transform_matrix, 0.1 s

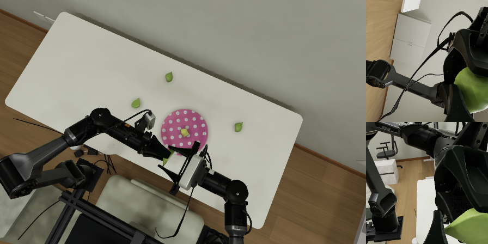R 222 -4 429, -1 99 -13, 100 0 -9, 55. L 227 7 430, -3 -100 -7, 29 -7 95, 34. Camera 234 -54 1097, 16 8 -98, 46 -89 0
right matrix: 0.093 0.996 -0.014 0.222 0.130 0.002 0.991 -0.004 0.987 -0.094 -0.129 0.429; gripper: 0.055
left matrix: 0.956 0.293 -0.028 0.227 -0.007 -0.072 -0.997 0.007 -0.294 0.954 -0.066 0.430; gripper: 0.034

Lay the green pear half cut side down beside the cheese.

right matrix: 0.093 0.996 -0.014 0.222 0.132 0.001 0.991 -0.004 0.987 -0.094 -0.131 0.429; gripper: 0.082
left matrix: 0.956 0.293 -0.028 0.227 -0.007 -0.071 -0.997 0.007 -0.294 0.954 -0.066 0.429; gripper: 0.027
